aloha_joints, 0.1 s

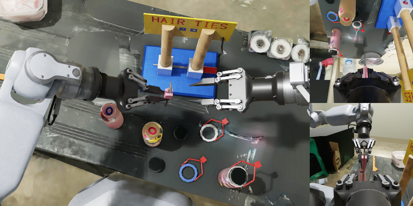R joints -15 39 -42 81 41 14 -68, 384 -54 331, -19 90 -40, 97 22 3, 34. L joints 68 -76 -28 -108 -162 -19 -78, 367 6 303, 21 -82 -53, 97 24 0, 11. Camera 165 -23 1134, 21 6 -98, 26 -97 0
[1.178, -1.329, -0.481, -1.884, -2.834, -0.327, -1.360, 0.12, -0.261, 0.685, -0.731, 1.421, 0.716, 0.238, -1.189, 0.38]

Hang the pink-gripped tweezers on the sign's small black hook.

[1.176, -1.330, -0.479, -1.882, -2.835, -0.327, -1.358, 0.00, -0.259, 0.690, -0.728, 1.417, 0.740, 0.235, -1.209, 0.38]
